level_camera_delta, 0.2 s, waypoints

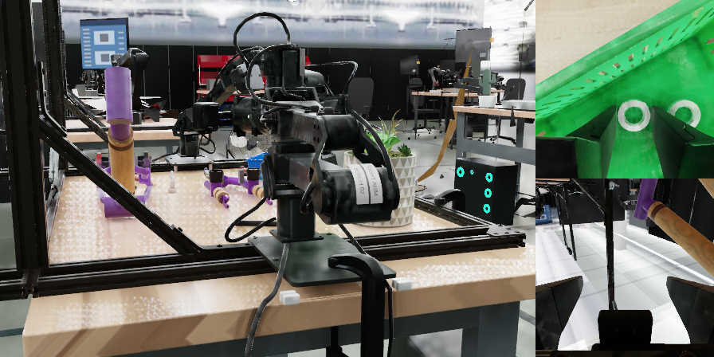R -100 58 998, -73 -2 68, -68 1 -73, 80. L 130 253 1314, 20 98 4, 16 1 -99, 23. Camera 269, 0 17 98, 100 0 0

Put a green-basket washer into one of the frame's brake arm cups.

R500500500 L496486500499500499477
